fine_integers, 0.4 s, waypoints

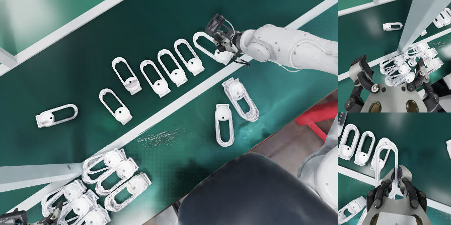R 513 -375 121, 59 22 -78, 36 -93 1, 6. L 347 442 243, 74 -33 -59, -38 -92 3, 121. Camera 239 29 1196, 13 -9 -99, -56 -83 0
51271,-37526,12096,-28107,-5296,-9959,559,34729,44196,24294,25880,-4926,12965,12060

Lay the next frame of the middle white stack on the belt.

55462,-39153,7031,-29641,13,-10423,19,34730,44195,24294,25879,-4926,12965,12060
